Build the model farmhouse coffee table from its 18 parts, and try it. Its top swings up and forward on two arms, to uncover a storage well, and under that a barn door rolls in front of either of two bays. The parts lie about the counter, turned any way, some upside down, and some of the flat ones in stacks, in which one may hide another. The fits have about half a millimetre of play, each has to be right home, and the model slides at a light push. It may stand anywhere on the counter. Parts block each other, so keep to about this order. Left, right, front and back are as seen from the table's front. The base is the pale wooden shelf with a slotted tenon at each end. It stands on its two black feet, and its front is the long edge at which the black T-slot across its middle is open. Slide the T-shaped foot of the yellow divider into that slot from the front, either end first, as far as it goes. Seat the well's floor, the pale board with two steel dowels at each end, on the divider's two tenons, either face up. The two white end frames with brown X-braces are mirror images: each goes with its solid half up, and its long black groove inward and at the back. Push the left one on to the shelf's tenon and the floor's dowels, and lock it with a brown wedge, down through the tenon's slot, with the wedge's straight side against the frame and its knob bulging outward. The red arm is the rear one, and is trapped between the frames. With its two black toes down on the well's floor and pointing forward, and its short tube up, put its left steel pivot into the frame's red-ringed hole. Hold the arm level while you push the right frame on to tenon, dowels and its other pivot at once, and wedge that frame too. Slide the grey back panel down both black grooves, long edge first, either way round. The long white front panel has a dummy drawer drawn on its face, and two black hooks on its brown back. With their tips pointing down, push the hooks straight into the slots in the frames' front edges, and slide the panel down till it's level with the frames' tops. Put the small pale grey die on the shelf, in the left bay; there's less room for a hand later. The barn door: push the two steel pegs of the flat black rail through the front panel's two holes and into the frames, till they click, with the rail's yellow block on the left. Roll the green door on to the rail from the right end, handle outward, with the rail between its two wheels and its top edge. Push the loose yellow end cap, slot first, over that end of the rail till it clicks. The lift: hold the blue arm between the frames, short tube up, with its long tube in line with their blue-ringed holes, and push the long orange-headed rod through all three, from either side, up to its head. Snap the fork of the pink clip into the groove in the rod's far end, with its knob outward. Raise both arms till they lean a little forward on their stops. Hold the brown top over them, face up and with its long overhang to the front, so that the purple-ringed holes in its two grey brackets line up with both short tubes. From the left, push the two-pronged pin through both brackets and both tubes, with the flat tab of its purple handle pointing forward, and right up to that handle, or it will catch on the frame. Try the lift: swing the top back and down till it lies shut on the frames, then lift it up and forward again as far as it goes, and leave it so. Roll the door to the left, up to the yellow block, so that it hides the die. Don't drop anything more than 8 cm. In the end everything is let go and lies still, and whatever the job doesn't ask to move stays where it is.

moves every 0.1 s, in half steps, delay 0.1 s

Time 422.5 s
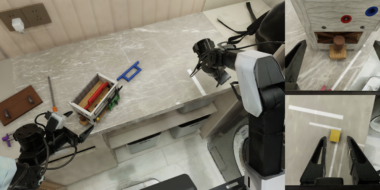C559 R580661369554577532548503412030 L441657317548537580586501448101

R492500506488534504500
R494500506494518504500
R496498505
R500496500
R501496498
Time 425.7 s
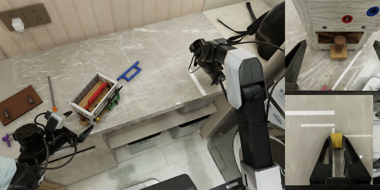C559 R582668371557580520534500406016 L441657317548537580586501448101

R500494500
R499488497
R497472495
R499458491
R501450492
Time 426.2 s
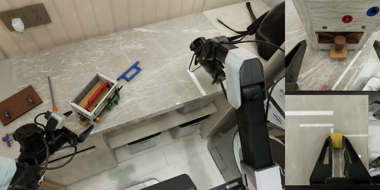C559 R582664369557580518533498406016 L441657317548537580586501448101

R499446491
R497468495
R498488499
hold
hold
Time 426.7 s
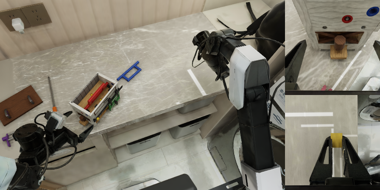C559 R582657368557580520533499406016 L441657317548537580586501448101

hold
R493500502497484508490
R487502502493470515490
R486496498497468516490
R485494499497468516490
R480496498498468514490
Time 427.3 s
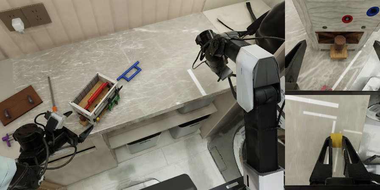C559 R578657368542586527555500417016 L441657317548537580586501448101

R477496499500466513490
R473496498500466513490
R473496499502466513490
R468498500503464511490
R465498499503464509490
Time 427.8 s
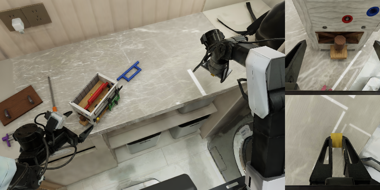C559 R570657368521590537579506439016 L441657317548537580586501448101

R463496498505464510490
R461496498508464509490
R461496498508464507490
R458496499508462507490
R458496499510464508490
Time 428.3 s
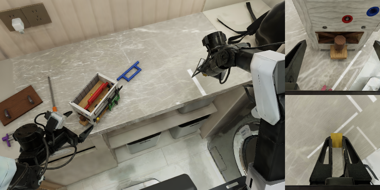C559 R560657368501589545594515469016 L441657317548537580586501448101

R458496499510464508490
R457496496513464506490
R456496498513464504490
R455496496513464504490
R454496498515464505490
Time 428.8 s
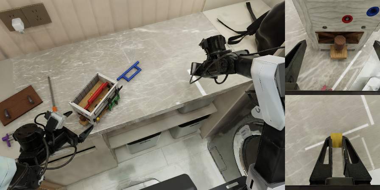C559 R549656368480584551598521503016 L441657317548537580586501448101

R454496498518466504490
R454496498518466504490
R454498498518466504490
R454502498518466502490
R455500496518466502490
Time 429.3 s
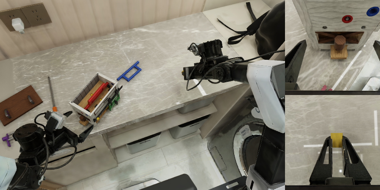C559 R538655368461575554591520537016 L441657317548537580586501448101

R455500496518466502490
R456500498521468501490
R455502496521470501490
R472504495512482502490
R476502496512484502490
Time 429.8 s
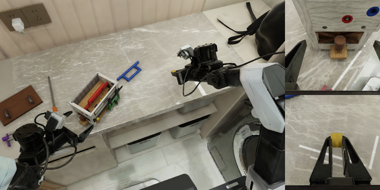C559 R528655367447566553578513561016 L441657317548537580586501448101

R475500500515480501490
R473502498515482501490
R484504499508490501490
R484502497506490500490
R484500499508488501490
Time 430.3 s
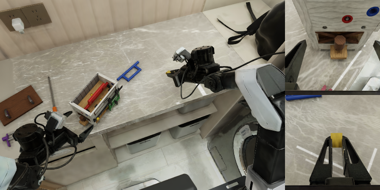C559 R523654366440560552569507572016 L441657317548537580586501448101

R482500498510488501490
R484502499508490501490
R484502499508490501490
R485502499508490501490
R492502499504494499490
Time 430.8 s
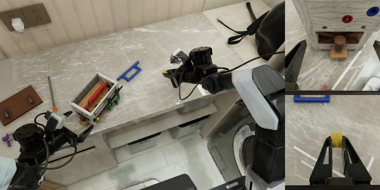C559 R519654366435556551562501578016 L441657317548537580586501448101

hold
hold
hold
R482500498510488501490
R466498495523476501490
R460500495527472502490
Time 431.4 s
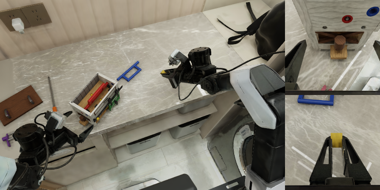C559 R516653366430552549555494583016 L441657317548537580586501448101

R462502494525472502490
R463500496527474501490
R461498498529476501490
R461498496528474503490
R464500494528474503490
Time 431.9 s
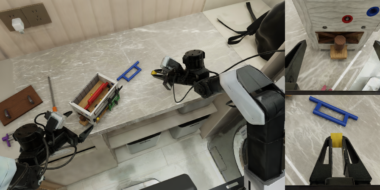C559 R506653365418539542533472590016 L441657317548537580586501448101

R465500497529476501490
R465498497530476504490
R465496497530476504490
R470500496530478504490
R468498496530478504490
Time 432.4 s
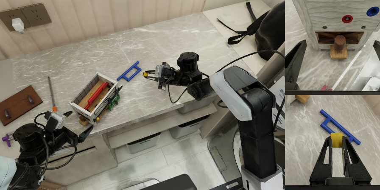C559 R497653363410528532514449585016 L441657317548537580586501448101

R470498496532478504490
R472496495532480504490
R474498496532480504490
R474498496532480504490
R474498496534480505490
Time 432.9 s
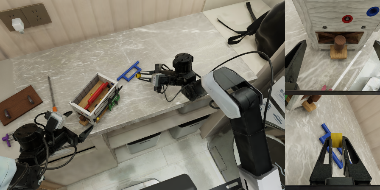C559 R491652362404517521501426568016 L441657317548537580586501448101

R477498494534480507490
R477498494534480507490
R480500496534482507490
R483498494534482507490
R483498494534482507490
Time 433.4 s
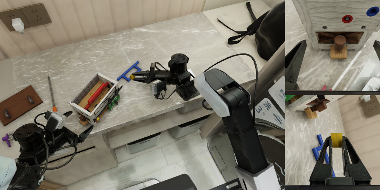C559 R485652360401508507495409542016 L441657317548537580586501448101

R485498495534484507490
R487498494533484509490
R488498492533482509490
R489498494535484509490
R491498495535484509490
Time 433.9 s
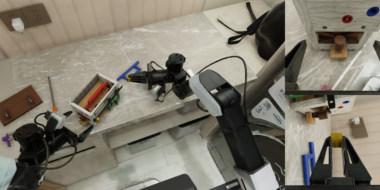C559 R482651358400502493498401512016 L441657317548537580586501448101

R492498491521490507490
R492498491508498503490
R492496487
R490498484
R492494487504500501490
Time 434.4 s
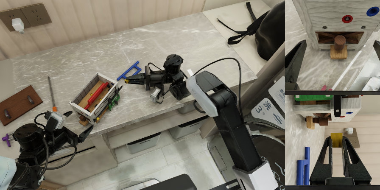C559 R480652355401500488500400503016 L441657317548537580586501448101

R494494492
R499494497
R500494500
R502496501
R502496501
R500496500
R499496502
R501496503
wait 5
R502496501 L506506508
R504496501 L511508516
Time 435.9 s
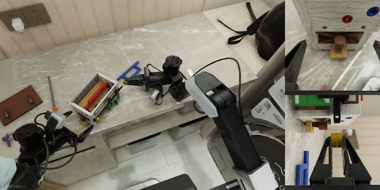C559 R480652354401500488500400501016 L441657318547537580586501449101

R504496501 L513510517
R504498501 L516508514
R503498503 L513508511
R503500503 L513506511
L511506512
